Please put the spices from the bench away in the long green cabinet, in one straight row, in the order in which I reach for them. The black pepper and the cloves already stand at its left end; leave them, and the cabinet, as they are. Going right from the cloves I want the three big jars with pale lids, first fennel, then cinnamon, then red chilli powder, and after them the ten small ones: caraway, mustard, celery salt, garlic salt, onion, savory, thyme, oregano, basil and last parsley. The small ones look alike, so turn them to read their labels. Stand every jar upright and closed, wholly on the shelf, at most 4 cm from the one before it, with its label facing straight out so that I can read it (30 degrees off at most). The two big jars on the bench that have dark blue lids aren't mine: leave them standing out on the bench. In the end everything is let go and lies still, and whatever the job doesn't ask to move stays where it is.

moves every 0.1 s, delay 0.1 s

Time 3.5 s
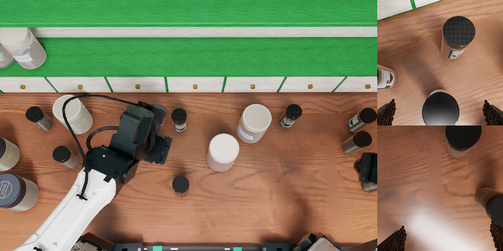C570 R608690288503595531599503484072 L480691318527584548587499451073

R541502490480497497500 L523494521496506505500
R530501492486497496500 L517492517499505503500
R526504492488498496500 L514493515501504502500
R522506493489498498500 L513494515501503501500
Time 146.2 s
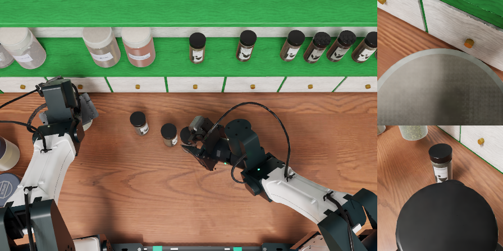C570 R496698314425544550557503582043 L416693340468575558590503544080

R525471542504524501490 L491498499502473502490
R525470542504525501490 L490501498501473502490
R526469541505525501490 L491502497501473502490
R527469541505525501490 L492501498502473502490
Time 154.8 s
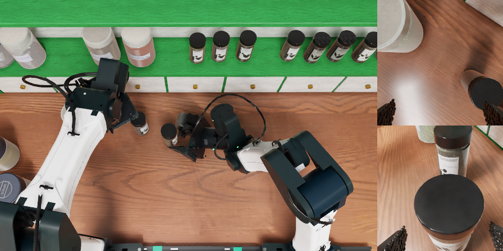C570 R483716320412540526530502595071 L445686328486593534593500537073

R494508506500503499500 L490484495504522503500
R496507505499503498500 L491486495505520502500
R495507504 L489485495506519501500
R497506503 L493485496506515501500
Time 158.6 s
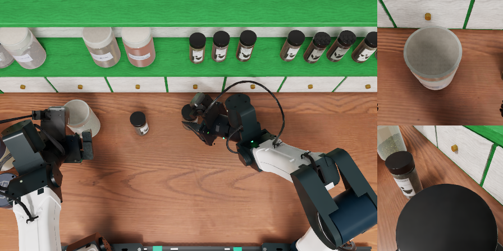C570 R497702332425542552558501582043 L422686318505568573599504490102

R538480515501519501490 L498517487516516497500
R538480516501519501490 L500517488517516496500
R539481515500519501490 L501518488517517495500
R538479516500519501490 L503520490516517494500
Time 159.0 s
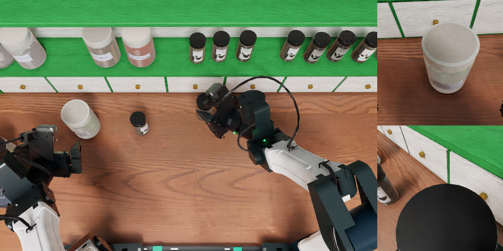C570 R507697337436542564571501570043 L416691313511553584598507483102

R538475517501520501490 L504520491517517493500
R537474517501520501490 L508517498515516493500
R537470519503520501490 L512517503512514493500
R537467521504520501490 L517513509508511494500
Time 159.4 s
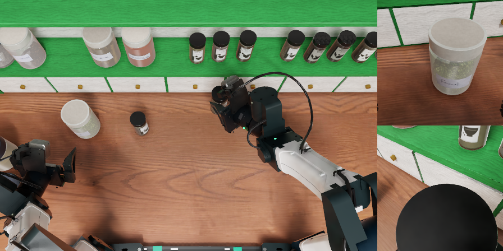C570 R518694340449546573582503557043 L413696313522538590596509473102

R538464523506520502490 L518514512503507493500
R538463523506520502490 L516511508500504492500
R538464521505520502490 L514510503497503491500
R538465521505520501490 L511509499497502492500
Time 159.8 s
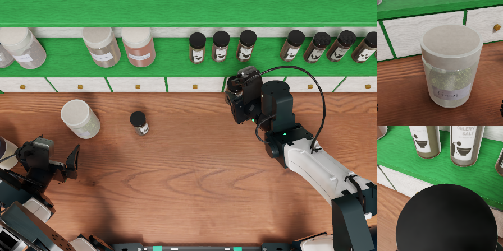C570 R528690346463546581591502541043 L414697316526533591595510470102

R539464521506520501490 L510507499498502494500
R540464521506520501490 L510507499498502494500
R540465520506520501490 L510507499498502495500
R540466521506520501490 L508505499498502496500
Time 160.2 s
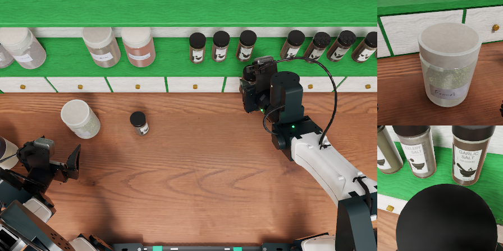C570 R538686352479546586597501524043 L415698315527534590595507469102

R540468521506520501490 L505503500499502497500
R539476524505520501490 L503501500
R537485526504519501490 L502501500
R529499529502515501490
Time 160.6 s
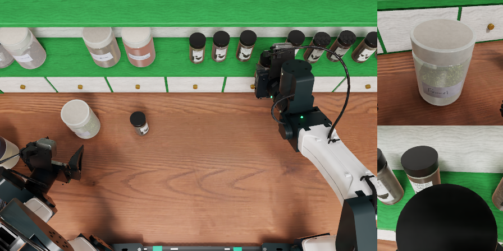C570 R548680359494543590600501506043 L416699315529534590595505468102

R523506531502512500490
R516505534503508500490
R512502535503505500490
R511499535503504501504
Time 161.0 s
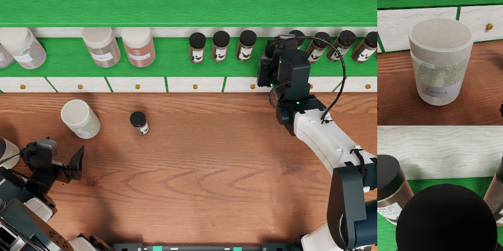C570 R551686369501544590600500499043 L417699315529534589594504467102

R510497535504503501500
R508500526504503501500
R507504518504502501500
R502501509503502500500
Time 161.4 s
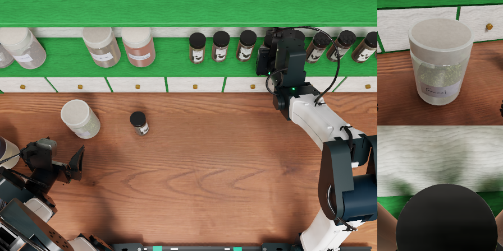C570 R552688378502542591600500498043 L417699315529534589594504467102

R498500504
R498499502500502500514
R501499502500502500511
R501499502500502500506
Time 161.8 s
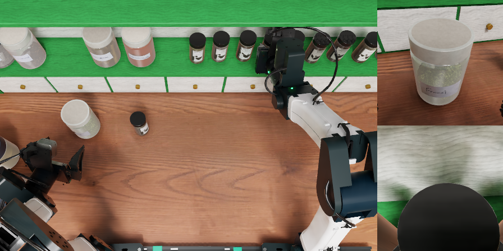C570 R552689378503542591600501497054 L417699315529534589594504467102

R500497502
R501497502
R500497502
R500497502
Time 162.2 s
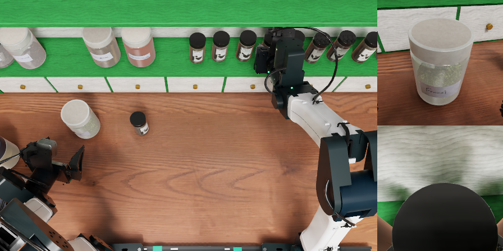C570 R553689379503542591600501496054 L417699315529534589594504467102

hold
R499500496
R499500491
R499499479
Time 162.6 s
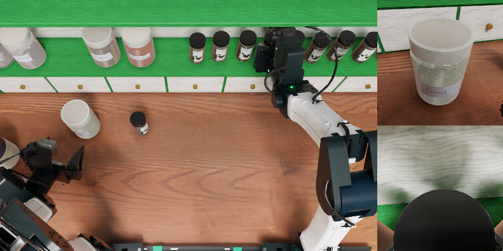C570 R552688379504541591600501495054 L417699315529534589594504467102

R500498468
R498493461501499500500
R494484462503498500500
R487487464503495501500
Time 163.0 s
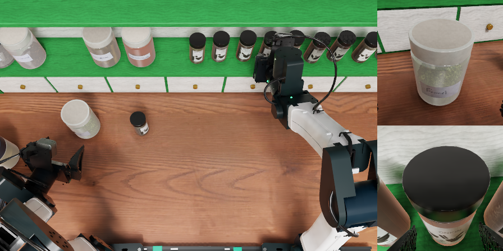C570 R551689369503543590600500496054 L416699315529534589594504467102

R482493466502493501500
R478501468501491500512
R474504469500490500512
R472505470500489500513
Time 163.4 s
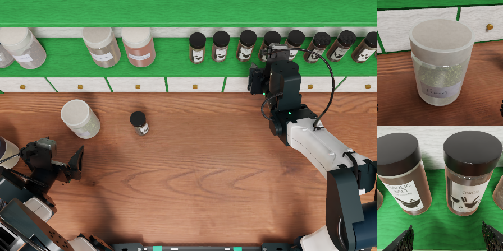C570 R545689361497542591600500503065 L416699315529534589594504467102

R471504471501488500507
R471504472501487501500
R470505472501486500500
R469506472501486500500
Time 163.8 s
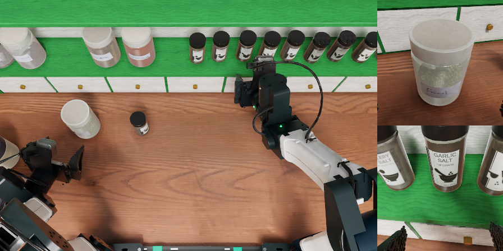C570 R535691354488542590599501513071 L416699315529534589594504467102

R469506472501486500500
R467507470500485500500
R466507468500484500500
R464508467501483500500
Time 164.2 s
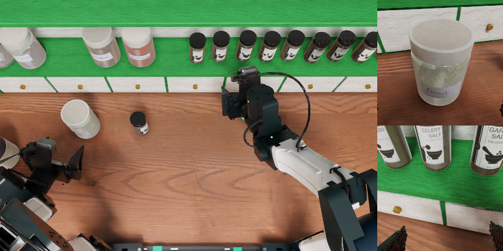C570 R524694347476543587597501525071 L416699315529534589594504467102

R473505474501487500500
R474506473501487499500
R472507472501486499500
R466511467500484499500
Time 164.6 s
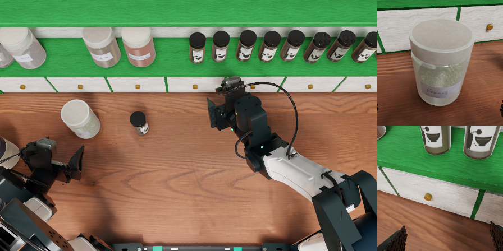C570 R514696341466542584593501537071 L416699315529534589594504467102

R475510473500487499500
R478511474499487499500
R479514475499488499500
R474517472499486499500
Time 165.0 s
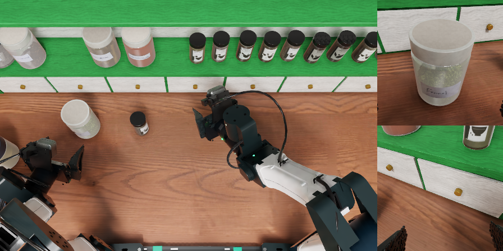C570 R505696336456540581588501547071 L416699315529534589594504467102

R473520470498486498500
R474522470498486497500
R474520470498486498500
R474520471498486498500
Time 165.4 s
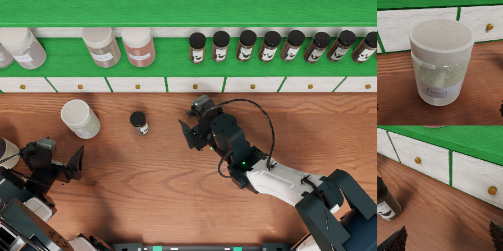C570 R494699329446539575582501558071 L416699315529534589594504467102

R474520472498486498500
R473520474499486498500
R473518476499486498500
R481512483500490499500
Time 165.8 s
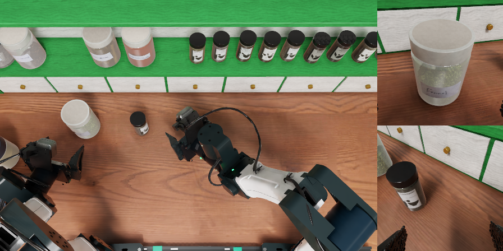C570 R485705322439542567574501567071 L416699315529534589594504467102

R481507490501491500500
R480503495502492501500
R479504495501492501500
R484503494501493501500
